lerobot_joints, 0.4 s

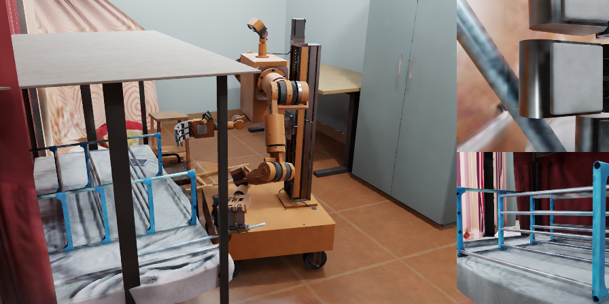R joints 54 -69 -85 -94 19 -27 90, 321 -323 216, -5 99 12, -59 -12 80, 114, tips -130 -31 146, -226 -161 109, -204 -194 105, -175 -219 94. L joints -92 -64 -29 87 65 -123 73, 312 553 6, 0 0 -100, -41 91 0, 0, tips -139 69 118, -122 92 110, -67 83 90, -45 108 82. Torso joints 358. Base. Camera 585 2129 964, -17 -92 -34, -98 18 0
{"right_j1.pos": 54.4, "right_j2.pos": -68.9, "right_j3.pos": -85.1, "right_j4.pos": -93.8, "right_j5.pos": 19.0, "right_j6.pos": -27.5, "right_j7.pos": 89.8, "right_grip.pos": 100, "right_thumb_x.pos": -130.4, "right_thumb_y.pos": -30.8, "right_thumb_z.pos": 146.5, "right_index_x.pos": -225.5, "right_index_y.pos": -161.2, "right_index_z.pos": 109.3, "right_middle_x.pos": -203.7, "right_middle_y.pos": -194.2, "right_middle_z.pos": 105.2, "right_ring_x.pos": -174.5, "right_ring_y.pos": -219.2, "right_ring_z.pos": 93.9, "left_j1.pos": -91.8, "left_j2.pos": -63.7, "left_j3.pos": -29.4, "left_j4.pos": 87.0, "left_j5.pos": 64.6, "left_j6.pos": -123.3, "left_j7.pos": 72.5, "left_grip.pos": 0, "left_thumb_x.pos": -139.1, "left_thumb_y.pos": 68.6, "left_thumb_z.pos": 118.4, "left_index_x.pos": -121.5, "left_index_y.pos": 91.9, "left_index_z.pos": 110.3, "left_middle_x.pos": -66.5, "left_middle_y.pos": 83.4, "left_middle_z.pos": 90.2, "left_ring_x.pos": -44.7, "left_ring_y.pos": 107.7, "left_ring_z.pos": 81.7, "t1.pos": 358.0, "forward.pos": 0.0, "left.pos": 0.0, "turn_left.pos": 0.0}

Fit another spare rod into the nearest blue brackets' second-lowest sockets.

{"right_j1.pos": 54.4, "right_j2.pos": -68.9, "right_j3.pos": -85.1, "right_j4.pos": -93.8, "right_j5.pos": 19.0, "right_j6.pos": -27.5, "right_j7.pos": 89.8, "right_grip.pos": 100, "right_thumb_x.pos": -131.2, "right_thumb_y.pos": -31.4, "right_thumb_z.pos": 146.0, "right_index_x.pos": -224.9, "right_index_y.pos": -160.8, "right_index_z.pos": 109.7, "right_middle_x.pos": -203.4, "right_middle_y.pos": -194.0, "right_middle_z.pos": 105.3, "right_ring_x.pos": -174.0, "right_ring_y.pos": -218.9, "right_ring_z.pos": 94.2, "left_j1.pos": -91.8, "left_j2.pos": -63.2, "left_j3.pos": -29.1, "left_j4.pos": 89.0, "left_j5.pos": 64.6, "left_j6.pos": -123.9, "left_j7.pos": 74.1, "left_grip.pos": 0, "left_thumb_x.pos": -139.6, "left_thumb_y.pos": 68.8, "left_thumb_z.pos": 117.9, "left_index_x.pos": -122.0, "left_index_y.pos": 92.3, "left_index_z.pos": 110.0, "left_middle_x.pos": -66.8, "left_middle_y.pos": 83.9, "left_middle_z.pos": 91.3, "left_ring_x.pos": -44.7, "left_ring_y.pos": 107.7, "left_ring_z.pos": 81.7, "t1.pos": 358.0, "forward.pos": 0.0, "left.pos": 0.0, "turn_left.pos": 0.0}
